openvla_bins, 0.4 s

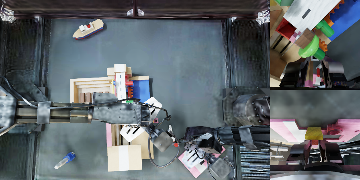R 280 275 648, 47 61 64, 75 -66 9, 12. L 29 109 585, 15 26 95, 68 -73 9, 19. Camera 699, 0 -12 -99

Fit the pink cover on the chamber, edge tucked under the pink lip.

128 128 128 128 128 128 0 128 128 128 128 128 128 0
